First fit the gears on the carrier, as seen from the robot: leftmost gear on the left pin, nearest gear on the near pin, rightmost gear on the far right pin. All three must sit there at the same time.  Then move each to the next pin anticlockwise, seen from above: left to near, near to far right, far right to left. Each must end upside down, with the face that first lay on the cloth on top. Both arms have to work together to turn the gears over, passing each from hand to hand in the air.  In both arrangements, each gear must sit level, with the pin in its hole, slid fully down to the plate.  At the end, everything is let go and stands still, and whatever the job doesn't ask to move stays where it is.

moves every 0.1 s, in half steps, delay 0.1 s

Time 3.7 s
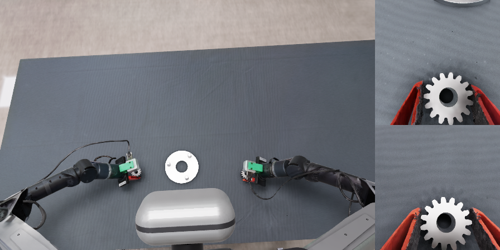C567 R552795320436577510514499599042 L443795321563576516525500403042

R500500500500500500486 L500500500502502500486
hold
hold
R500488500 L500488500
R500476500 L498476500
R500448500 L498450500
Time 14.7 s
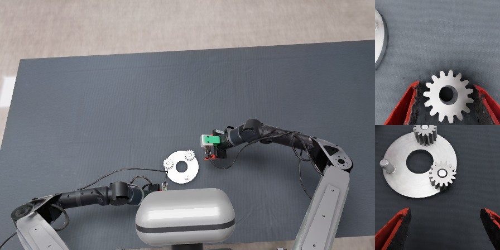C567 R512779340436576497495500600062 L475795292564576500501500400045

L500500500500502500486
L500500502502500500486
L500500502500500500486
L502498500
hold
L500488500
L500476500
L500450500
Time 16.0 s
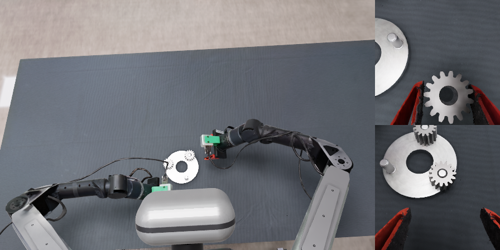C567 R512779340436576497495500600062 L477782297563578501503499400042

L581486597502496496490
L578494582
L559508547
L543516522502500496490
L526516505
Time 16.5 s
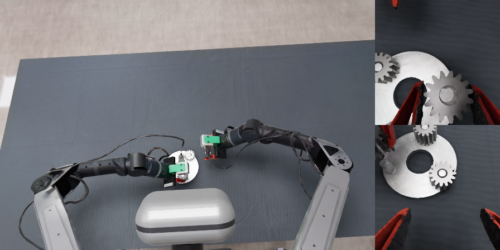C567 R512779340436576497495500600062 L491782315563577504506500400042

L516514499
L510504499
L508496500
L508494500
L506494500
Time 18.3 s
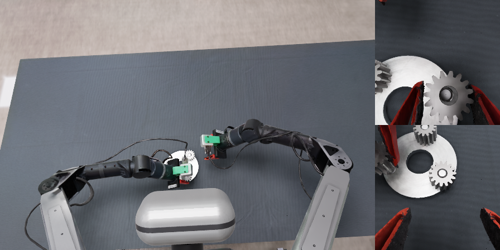C567 R512779340436576497495500600062 L494787315565576503506500400042

hold
L498508500
L500512498
L500522500
L500528500
L500526500
L500518500
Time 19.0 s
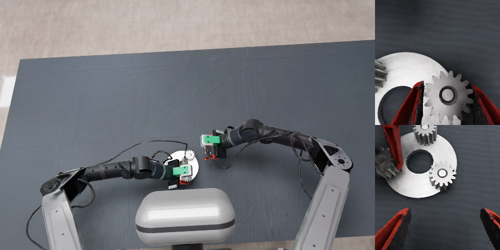C567 R512779340436576497495500600062 L494791315565576503506500400042

L502508500500500500522
L502504500500500500522
L498502498500500502515
L494504500
L494504500
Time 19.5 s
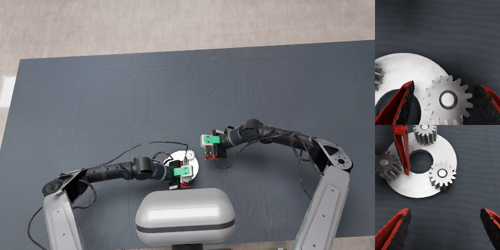C567 R512779340436576497495500600062 L495792315565576504506500400062

L494506500
L496504500
L494494502
L492484504
R486500499500502500500 L484462507
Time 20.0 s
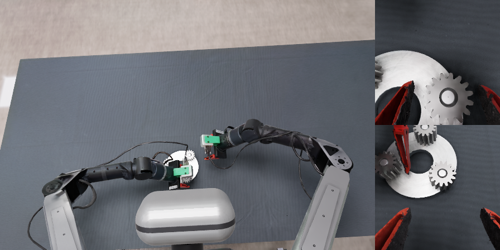C567 R512779340436576497495500600062 L494792315564576504506500400062

R472500498500504500500 L473444509
R442502493500506500500 L454434505
R415506487500508500500 L440430499
R413516485500504502500 L440448497
R423524482500500502500 L450464499
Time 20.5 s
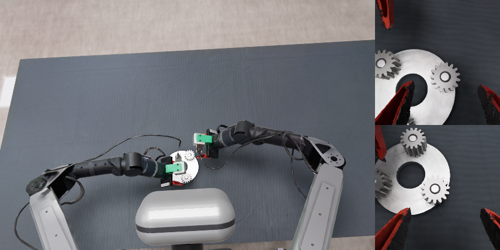C567 R504780341437578503503499600062 L487779315565576503505500400062

R451528485 L472484498
R471524488 L486492499
R486516493 L496498500
R492508496
R494504498
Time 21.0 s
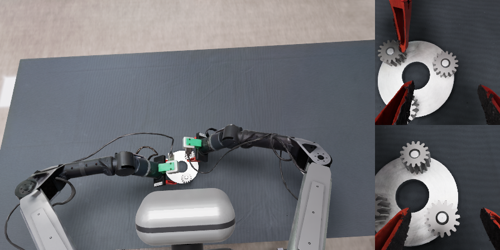C567 R496784339437577503503499600062 L482776315564576504506500400062

R494504498
R494504498
R494504498
R496502498
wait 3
R500510500500494500500
R500520498500488500500
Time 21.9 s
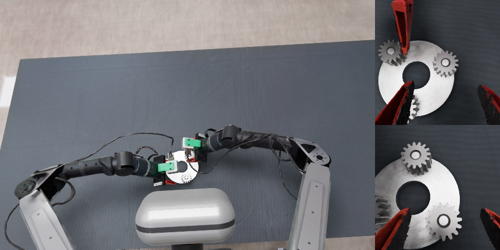C567 R495784339436577502502499600062 L482776315564577504506500400062

R500536496498488500500
R498546494498490500500
R498538494
R496528494
R496512496498500500464
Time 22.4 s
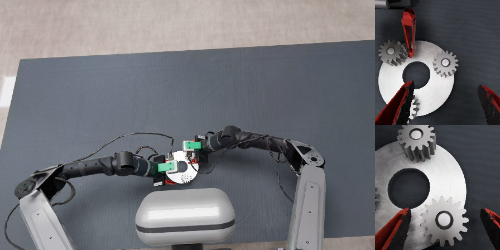C567 R495792339437577497494499600062 L482776315564577504506500400062

R498504496498500500464
R500500498500500500477
R500500498500500500486
R500500498500500500486
R500500500500500500486
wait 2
R502494500
R502488502
R502488502
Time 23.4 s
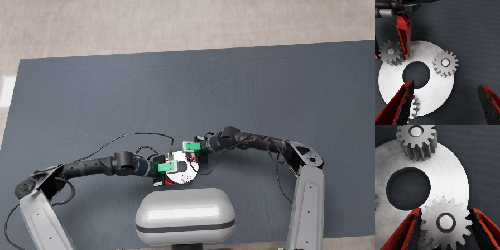C567 R495793338437577497494499600042 L482776315564577504506500400062

R500492500
R500492500
R500492500
R500492500
R500492500
R498494502
R498496502
hold
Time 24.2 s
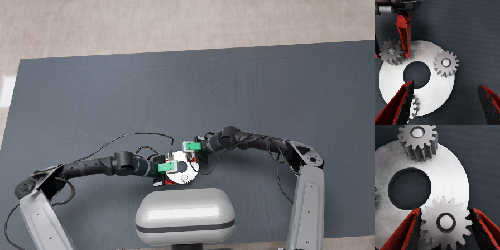C567 R495793338437577496494499600042 L482776315564577504506500400062

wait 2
R500492500
R500488502
R500476502
R500466502
R500456502500502502490
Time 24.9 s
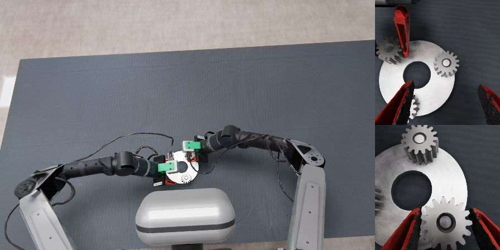C567 R495790338437578496493500600042 L482776315564577504506500400062

R500452502498502502490
R507454488482516501490 L504498494510508499500
R515458481466528502490 L509496488522516497500
R528470470450540503490 L519494477542534494500
R534480464438552503490 L530494466558546493500
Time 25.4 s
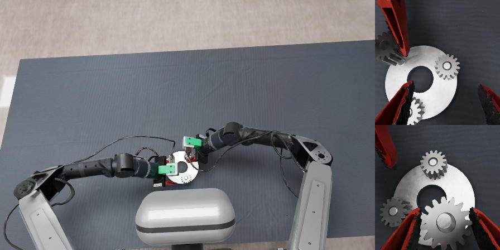C567 R496779333435575490507519598042 L483774314566575508496513401062

R536486458432554502490 L535494456565552492500
R537490454430554504490 L537492452567556492500
R537492452430554504490 L535494454567554492500
R539494450432554502490 L537492454567554490500
R541494450430556502490 L535494452567554490500
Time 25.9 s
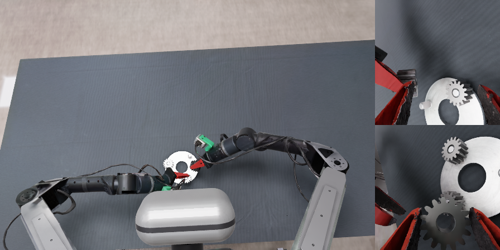C567 R501774322425563480544570555042 L492771305576563516457568440062

R541494450430556502490 L535494454567554490500
R541496450430554502490 L537494456567554492500
R541496448430554504490 L536492460567554492500
R539496448430554504490 L543494478561550491500
R541498446430554502490 L552498495555546491500
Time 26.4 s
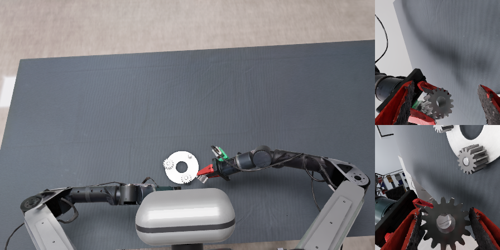C567 R507770311415550482552584487042 L499768296586549511449585512062

R534502458448540501490 L545504511538532494500
R528504468466526500490 L535502514522520495500
R517506485482514499490 L519502511510508497500
R508504492496504500490 L510500509
R504504498 L504500504
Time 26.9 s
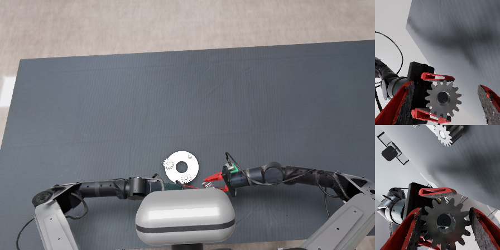C567 R513768302410543490540570441042 L507769296590543502462578550062

L502502502
R500504498 L502502504
L502502504
hold
hold
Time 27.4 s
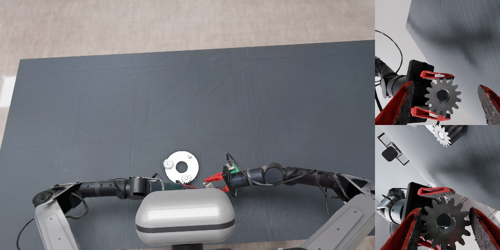C567 R513768302410543491540570441042 L508769296590543502462578550062

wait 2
L508498504
L516498509
L527496518
L535498524
L531498520
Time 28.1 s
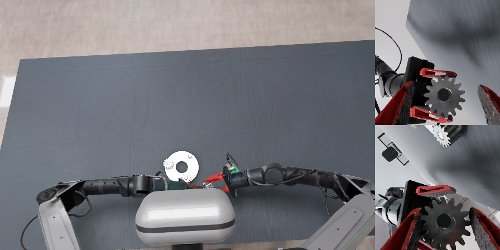C567 R513769302410543491540570441042 L511769299590543502462578549062

L521498511
L510500505500500500464
L502500502500498502464
L500500502500498502478
L500500500500500500486
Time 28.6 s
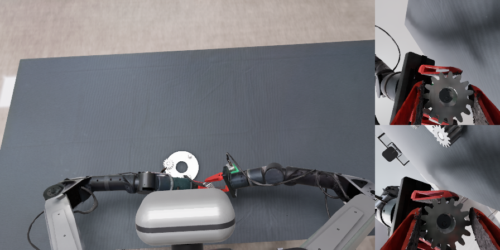C567 R513769302410543491540570441042 L515768301590543503461578549042

L500500500500502500486
L500500500500500500486
hold
hold
R500500500500500500522
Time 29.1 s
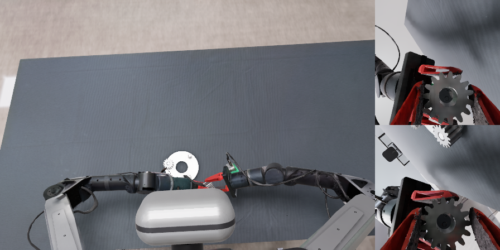C567 R513769302410543491539570441042 L515768301590543503461578549042

R500500500500500500522
R502500500500500500516
hold
hold
hold
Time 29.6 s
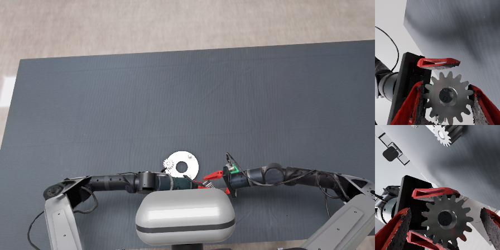C567 R513768302410542491539570440062 L515769301590544503461578549042

hold
R510500505
R520498509
R535496522504498498500 L486502505490492501490
R544494533508496496500 L471504512480484503490
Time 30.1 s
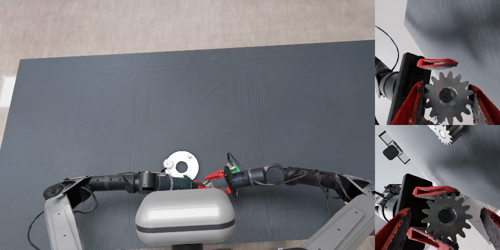C567 R515768302410542490539571442062 L515769302590543503460579547042

R518500541528484494500 L441510523460470506490
R486508541549470491500 L418512531444456507490
R444510539567456490500 L399512542437450511490
R418510535573446490500 L393512546437448511490
R406508535577442490500 L393510546435446510490
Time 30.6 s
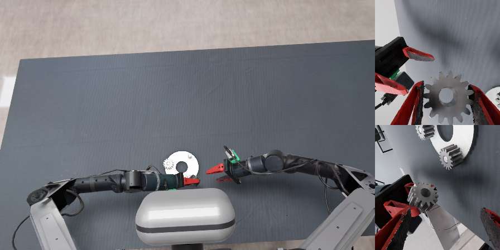C567 R515771311417554488555581483062 L498772308585551512450586491042

R404508535575442490500 L395512544433446510490
R402508531575442490500 L395512546433446512490
R402510531575442490500 L393512550433446512490
R402510529575442490500 L391512552433444512490
R402510529575444490500 L391510550431444512490
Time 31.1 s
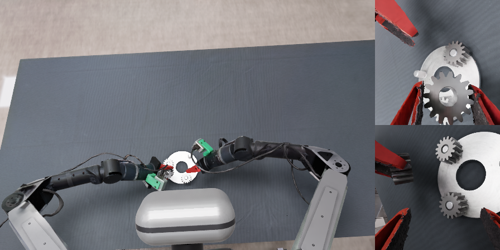C567 R497776321430571493552558562062 L474776317574566513466553422042

R402510525573444490500 L395510548435446510490
R405514523571444490500 L401508549439448511490
R415522515554458493500 L426506536456462508490
R428532506536470496500 L451500525472476504490
R452534495516484497500 L475498511486490503490
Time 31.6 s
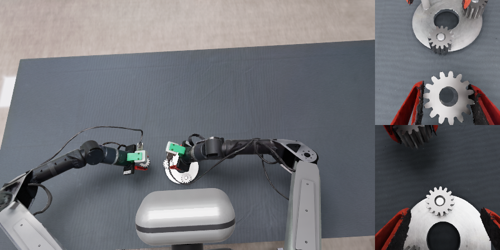C567 R479780331436576510520504598062 L453779327565576505502504400042

R471532488 L490496505
R484518491 L498494502
R492510494 L498494502
R494504496 L498494502
R496504496 L500496502
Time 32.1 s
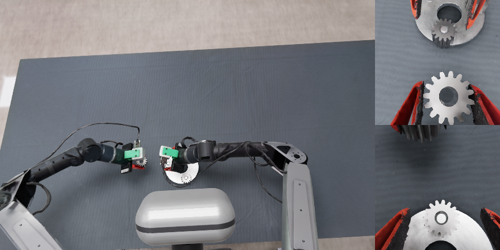C567 R474784330437577511516500599062 L451779328564577504505501400042

R496504496
R496504496
R498502496
hold
hold
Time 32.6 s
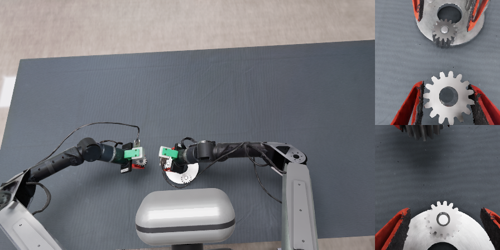C567 R474785330437577510516500599062 L451779328564577503505500400042

hold
R498510498
R498518498502504500500
R498534496
R498544494
R498538494
R498528496
